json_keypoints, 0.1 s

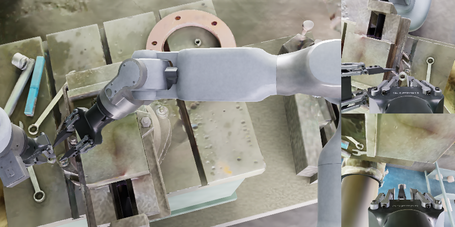R 403 214 220, -20 76 -62, -97 -24 1, 35. L 396 242 209, 4 -17 -99, -24 96 -17, 19. Camera 97 35 1199, 32 -8 -94, -25 -97 0
{"right": {"points": [426.6, 122.3, 294.3, 429.9, 220.6, 220.3, 376.3, 207.2, 220.6]}, "left": {"points": [391.2, 261.8, 327.0, 391.5, 260.5, 205.5, 400.9, 223.0, 212.2]}}

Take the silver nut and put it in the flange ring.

{"right": {"points": [426.4, 126.3, 292.3, 430.8, 224.5, 218.1, 376.7, 211.2, 218.2]}, "left": {"points": [391.1, 261.8, 327.0, 393.7, 251.2, 207.0, 398.5, 232.1, 210.5]}}
